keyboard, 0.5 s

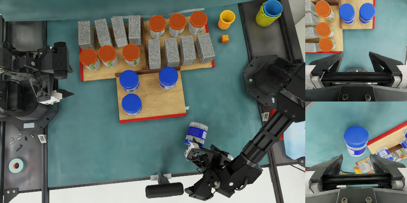R 164 828 33, -8 82 57, -92 -28 29, 66. L -258 685 211, 40 92 3, 10 -1 -99, 66. Camera 930, -1 98 21, 100 1 0

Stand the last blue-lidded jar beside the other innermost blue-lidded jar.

R> a5 f40 w27 i1
